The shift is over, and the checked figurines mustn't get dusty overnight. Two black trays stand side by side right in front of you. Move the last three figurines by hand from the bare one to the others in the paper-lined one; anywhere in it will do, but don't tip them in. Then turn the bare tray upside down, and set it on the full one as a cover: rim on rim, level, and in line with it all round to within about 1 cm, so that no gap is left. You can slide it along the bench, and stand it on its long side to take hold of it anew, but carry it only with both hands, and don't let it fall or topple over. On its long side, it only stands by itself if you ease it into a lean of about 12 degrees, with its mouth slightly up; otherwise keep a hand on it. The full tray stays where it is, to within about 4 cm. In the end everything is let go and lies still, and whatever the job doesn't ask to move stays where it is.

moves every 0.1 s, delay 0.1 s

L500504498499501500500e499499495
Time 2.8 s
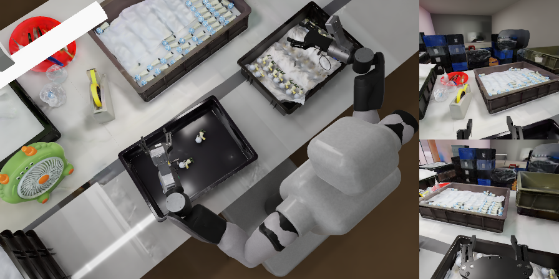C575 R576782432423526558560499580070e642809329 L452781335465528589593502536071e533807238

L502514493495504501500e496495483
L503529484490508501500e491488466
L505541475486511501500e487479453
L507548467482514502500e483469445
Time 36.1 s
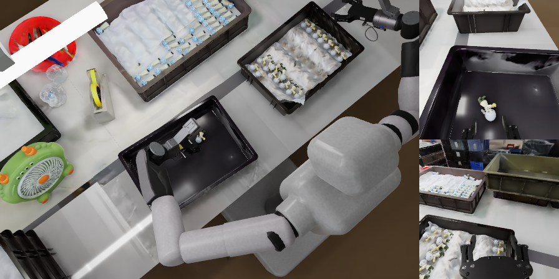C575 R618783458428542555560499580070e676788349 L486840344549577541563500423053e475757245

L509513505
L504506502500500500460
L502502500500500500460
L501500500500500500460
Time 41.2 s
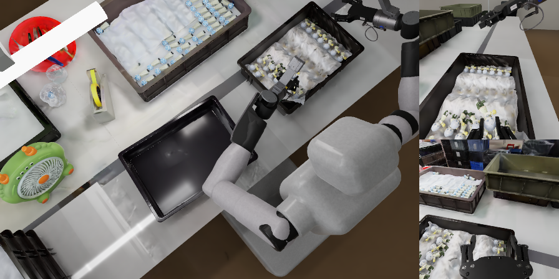C575 R618783458428542555560499580070e676788349 L584815404552555566578501437023e509789291

L527517516501498498490
L524525515502499498490
L518530513501498498490
L514530510
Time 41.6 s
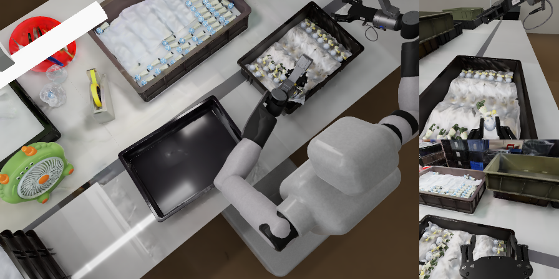C575 R618783458428542555560499580070e676788349 L594822411552551568580500439023e518791296

L510532508500499499490
L506526504
L503518500
L502509499
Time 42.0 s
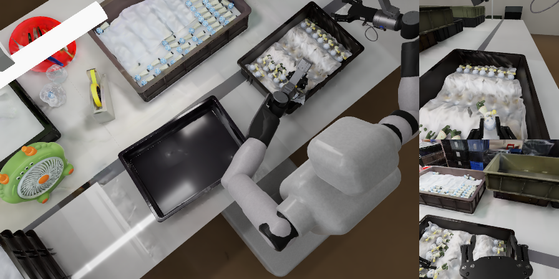C575 R618783458428542555560499580070e676788349 L596832414551550569580500441023e523792297

L502506499
L502503499500500500520
L502501500500500500520
L502500500501500500516
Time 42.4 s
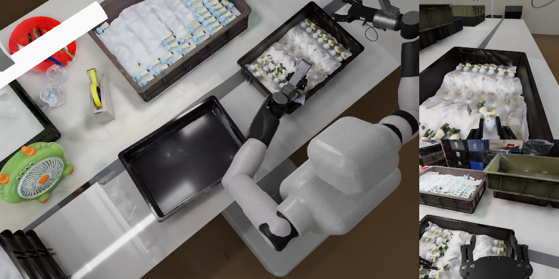C575 R618783458428542555560499580070e676788349 L597834414551550569580500441032e524793297

hold
hold
hold
hold
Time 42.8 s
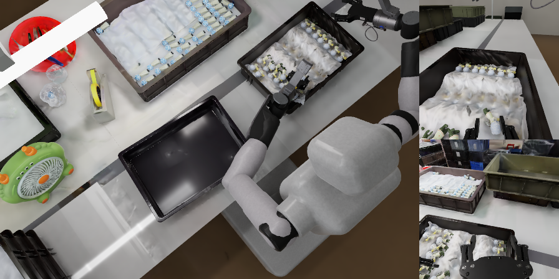C575 R618783458428542555560499580070e676788349 L597834414551550570580500441041e524793297

L498485499
L496469497
L494453498
L493448499e483489504
